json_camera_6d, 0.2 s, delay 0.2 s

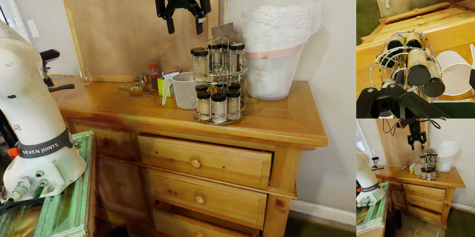R 19 -229 557, 17 80 58, -80 -24 55, 88. Camera 341, -10 -89 -45
{"arm": {"position": [0.019, -0.229, 0.557], "rotation": [-0.578, 0.556, -0.597, -0.799, -0.236, 0.553], "gripper": 0.088}}

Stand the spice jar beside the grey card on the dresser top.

{"arm": {"position": [0.044, -0.234, 0.562], "rotation": [-0.490, 0.579, -0.652, -0.854, -0.168, 0.492], "gripper": 0.088}}
